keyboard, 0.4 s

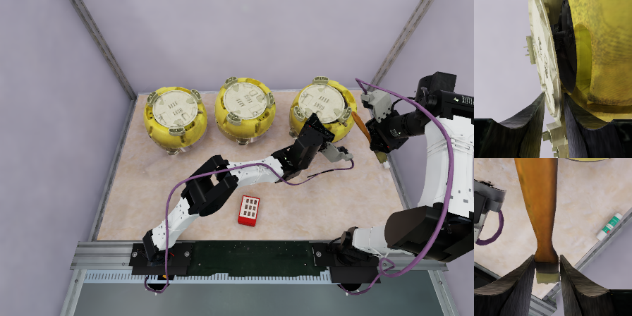R 386 593 381, -24 87 43, 76 -11 64, 24. L 243 638 516, 56 9 82, -11 99 -3, 19. Camera 852, -3 87 50, 100 4 0

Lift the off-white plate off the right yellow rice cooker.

R> x24 L> r2 x19
